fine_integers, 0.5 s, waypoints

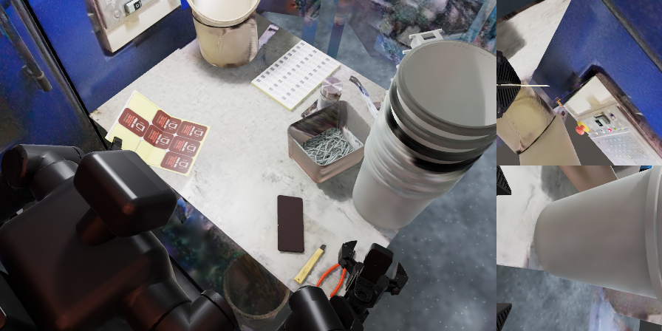R 478 -343 137, 78 22 -59, 27 -96 0, 108. L 213 449 73, 82 56 11, 30 -58 76, 1. Camera 6 -367 1161, 35 37 -86, 72 -70 0
47787,-34331,13727,-26723,-3637,-13571,10780,21324,44910,7329,14698,13251,21831,85

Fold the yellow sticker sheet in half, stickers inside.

47787,-34331,13727,-26723,-3637,-13571,10780,23587,42587,9926,18339,10318,24067,0
